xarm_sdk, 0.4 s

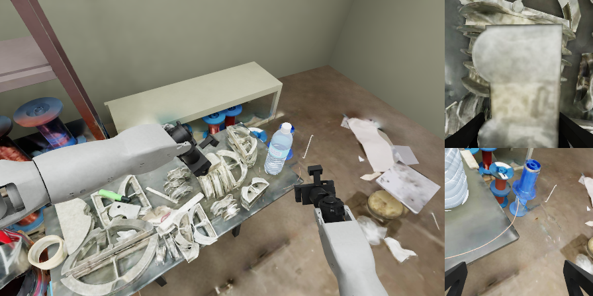R 593 -292 68, 79 -10 -60, 2 -98 19, 89. L 629 124 134, 18 -24 -95, -79 -62 0, 60. Base. Camera 156 60 794, 65 -2 -76, -1 -100 2
right.set_servo_cartesian([593.2, -291.9, 67.5, 162.9, -51.0, 14.7])
right.set_gripper_position(844)
left.set_servo_cartesian([628.7, 124.2, 133.7, 179.7, -17.4, -51.7])
left.set_gripper_position(569)
base.move(0.0, 0.0, 0.0)

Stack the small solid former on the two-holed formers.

right.set_servo_cartesian([593.2, -291.9, 67.6, 163.0, -51.0, 14.7])
right.set_gripper_position(842)
left.set_servo_cartesian([615.0, 78.3, 135.7, 179.9, -17.6, -49.9])
left.set_gripper_position(177)
